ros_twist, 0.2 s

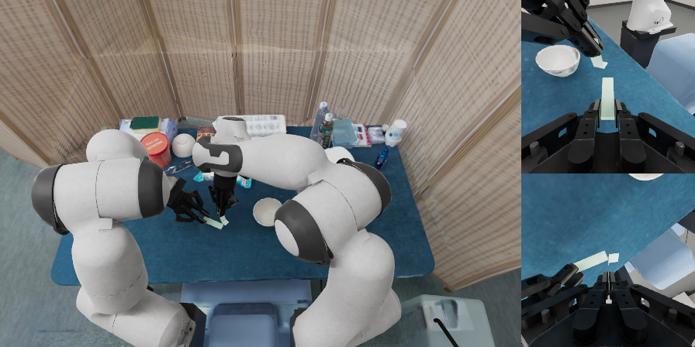R 341 95 166, -53 15 -84, -61 -75 26, 2. L 343 165 107, -31 -76 -57, -93 38 0, 18. Camera -89 -47 1122, 52 1 -85, 3 -100 1

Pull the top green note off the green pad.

right_twist: {linear: {x: 0.026, y: -0.048, z: 0.005}, angular: {x: 0.00, y: 0.00, z: 0.00}}
right_gripper: {position: 0.000}
left_twist: {linear: {x: 0.000, y: 0.000, z: 0.000}, angular: {x: 0.00, y: 0.00, z: 0.00}}
left_gripper: {position: 0.000}
